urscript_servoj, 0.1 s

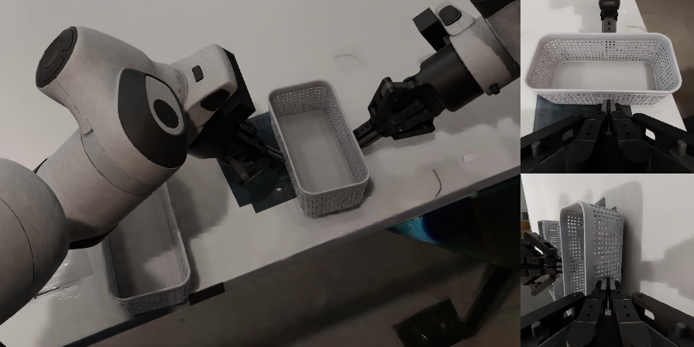R joints -37 48 26 -87 34 110 -76, 665 -260 51, -1 81 -59, -5 -58 -81, 1. L joints 3 50 -32 -85 -26 138 45, 668 -130 52, -5 -66 -75, -100 1 6, 1. Camera 144 43 859, 52 -16 -84, -29 -96 0
servoj([-0.6428, 0.8460, 0.4593, -1.5147, 0.5947, 1.9234, -1.3237]) # right
rq_move(251) # right
servoj([0.0462, 0.8736, -0.5521, -1.4865, -0.4456, 2.4037, 0.7897]) # left
rq_move(251) # left

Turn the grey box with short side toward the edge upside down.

servoj([-0.6441, 0.8753, 0.4567, -1.4118, 0.6057, 1.6973, -1.1320]) # right
rq_move(255) # right
servoj([0.1165, 0.8737, -0.6164, -1.4429, -0.5401, 2.2221, 0.7132]) # left
rq_move(254) # left
